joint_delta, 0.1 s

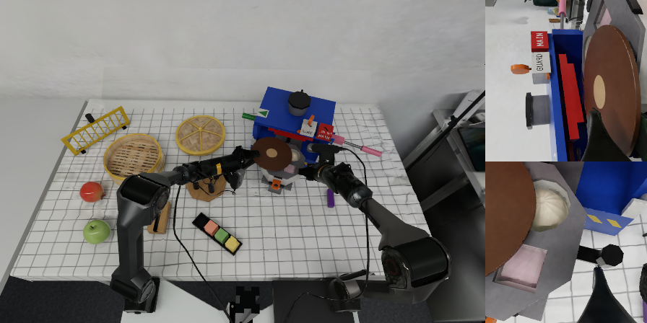R joints 15 82 -51 -19 31 31, 357 -245 151, 57 -3 -82, -5 -100 0, 31. L joints -23 118 -66 59 -55 56, 410 -42 155, 38 -91 -14, -5 13 -99, 26. Camera -104 22 910, 55 -2 -84, 0 -100 2

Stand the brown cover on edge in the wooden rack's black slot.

R499501500499498500501 L500500500500500500496
